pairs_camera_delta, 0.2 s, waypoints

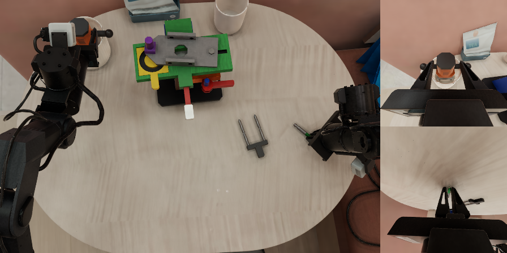R 275 23 920, -26 2 97, -67 72 -19, 8. L -232 -197 866, 0 -83 56, 100 0 0, 60. Camera 910, 0 -26 -97

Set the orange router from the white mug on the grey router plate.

R: position x=+0 y=+0 z=+0 grip=-8 | L: position x=-1 y=-2 z=+6 rotation rx=-0.9 ry=+0.1 rz=+0.1 grip=+1
